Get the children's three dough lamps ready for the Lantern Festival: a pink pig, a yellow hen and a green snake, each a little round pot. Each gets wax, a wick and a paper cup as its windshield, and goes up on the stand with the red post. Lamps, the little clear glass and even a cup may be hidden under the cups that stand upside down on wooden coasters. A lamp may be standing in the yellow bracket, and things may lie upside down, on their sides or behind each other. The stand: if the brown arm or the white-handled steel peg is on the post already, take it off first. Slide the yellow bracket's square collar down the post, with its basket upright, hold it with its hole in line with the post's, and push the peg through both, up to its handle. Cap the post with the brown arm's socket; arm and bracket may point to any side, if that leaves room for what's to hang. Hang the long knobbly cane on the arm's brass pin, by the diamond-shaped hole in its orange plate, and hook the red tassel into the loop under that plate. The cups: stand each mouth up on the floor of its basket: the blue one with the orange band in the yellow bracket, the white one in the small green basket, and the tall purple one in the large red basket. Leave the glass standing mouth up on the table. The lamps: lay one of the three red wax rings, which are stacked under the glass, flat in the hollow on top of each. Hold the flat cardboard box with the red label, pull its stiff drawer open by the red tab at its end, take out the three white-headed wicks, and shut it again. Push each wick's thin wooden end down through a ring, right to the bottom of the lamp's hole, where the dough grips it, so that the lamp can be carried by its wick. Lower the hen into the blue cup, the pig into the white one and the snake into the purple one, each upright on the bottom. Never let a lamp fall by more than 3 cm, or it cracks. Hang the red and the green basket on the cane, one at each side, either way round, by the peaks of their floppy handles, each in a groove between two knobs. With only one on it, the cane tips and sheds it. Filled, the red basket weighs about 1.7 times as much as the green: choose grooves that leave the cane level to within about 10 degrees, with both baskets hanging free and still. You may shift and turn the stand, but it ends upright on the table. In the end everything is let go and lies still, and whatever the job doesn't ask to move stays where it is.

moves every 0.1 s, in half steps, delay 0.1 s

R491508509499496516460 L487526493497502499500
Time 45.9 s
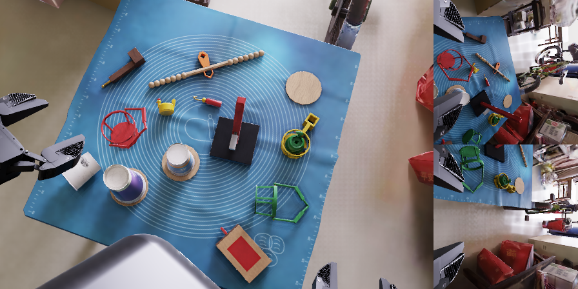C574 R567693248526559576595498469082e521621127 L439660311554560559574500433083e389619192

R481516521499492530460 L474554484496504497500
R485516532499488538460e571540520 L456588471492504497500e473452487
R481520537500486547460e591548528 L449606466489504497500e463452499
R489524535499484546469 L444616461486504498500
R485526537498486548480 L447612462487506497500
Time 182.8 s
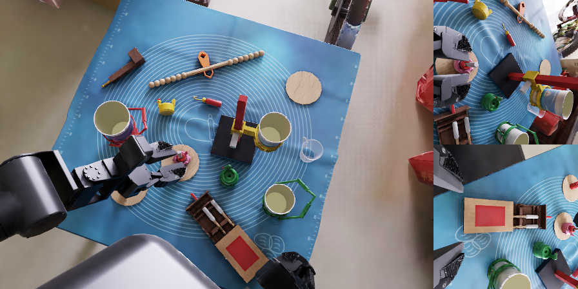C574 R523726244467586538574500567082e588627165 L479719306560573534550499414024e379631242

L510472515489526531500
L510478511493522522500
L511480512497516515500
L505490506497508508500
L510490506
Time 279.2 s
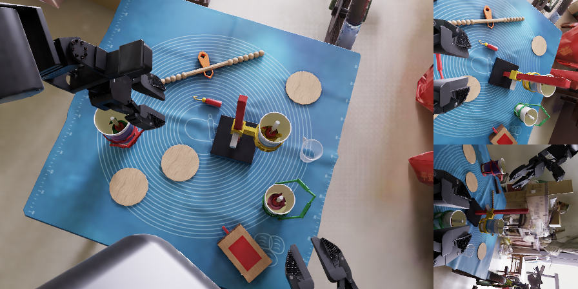C574 R540687258468521592594501533031e592613153 L472690328554584503506500400035e377602282

R504502503 L438522577500466500500e495508489
R504500503 L435542576502466499500e498522487
R504500503 L433572566498468501500
R502498504 L432586564498468501500
R502498504 L432590564499468498500
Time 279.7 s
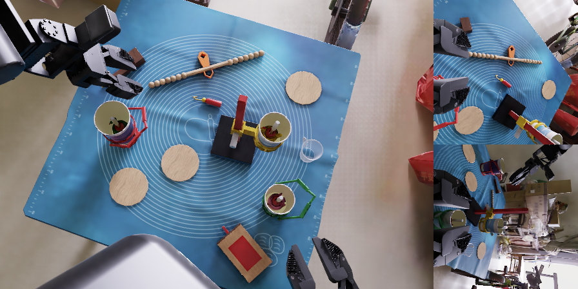C574 R541687258468521592594501533031e592614153 L456699348550584519535500406035e376605280

R502500504 L431592562499468498500
R504500503 L436582555500472500500
R504500503 L446570548500476500500
R504500503 L464548539500482500500
R504500503 L477532530500488500500
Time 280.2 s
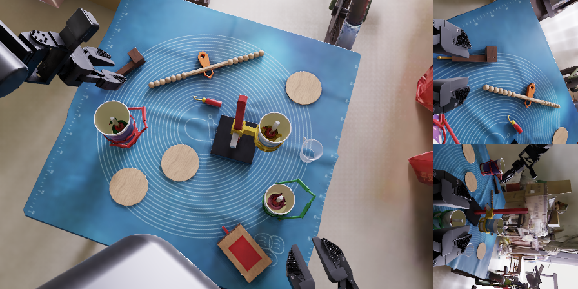C574 R540687258468521592594501533031e592614153 L440720362545584531557499418035e382617279

R504500503 L491512518
R504500503 L497502508
L502496504e502508495
L502498504
hold
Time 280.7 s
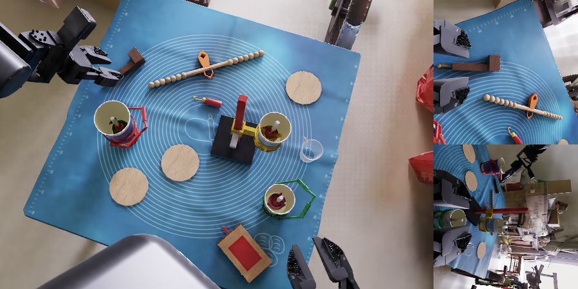C574 R541687258468521592595500533031e592614153 L438722365543584532560500420035e385620279

hold
hold
hold
L512522510
L523544519
L531540520498500501500
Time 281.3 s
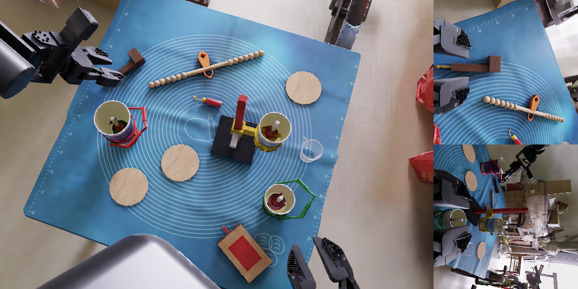C574 R541687258468521592595500533031e592614153 L439726366543584532560500420035e388622279

L524528521
L517518520
L514516513
L508508507
L505500504
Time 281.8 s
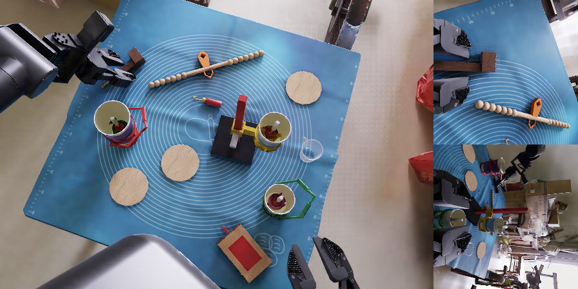C574 R541687258468521592595500533031e592614153 L444733369543585531560499420035e397628282

L502496504500500500465
L502496504500500500465
L502496504502500499475
L502498504502500499485
L501498502500500500485
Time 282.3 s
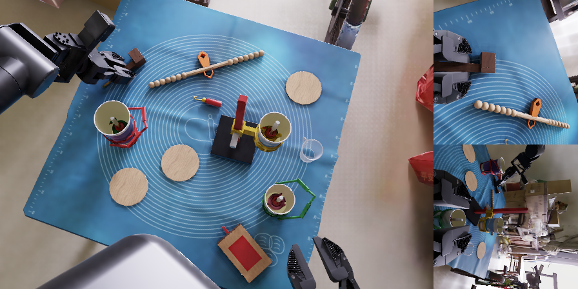C574 R541687258468521592595500533031e592614153 L444733369543585531560499420016e397628283

L499498503500500500485
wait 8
L500470500
L501442497
L506424495497498495490
L514424484493496490490
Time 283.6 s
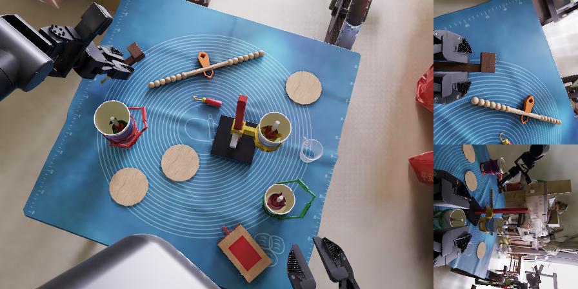C574 R541687258468521592595500533031e592614153 L445725369544584531561498421016e393625282

L536424466485492480490
L553424450478490471490
L562426441476488465490
L564424440475486464490e476502470
L566422439474486462490e481510467
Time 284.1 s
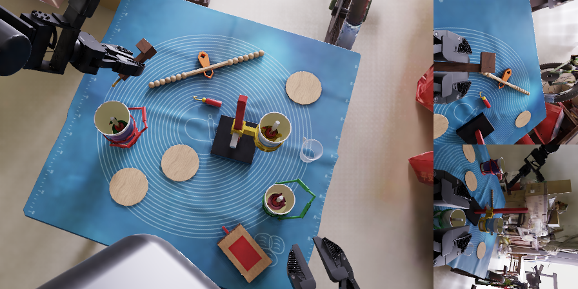C574 R541687258468521592595500533031e592614153 L459703357563575521563466431016e384619278

L568422440473484460490
L567424439474484462490
L568424436474486462490
L568424436472486463490
L566424437472486463490
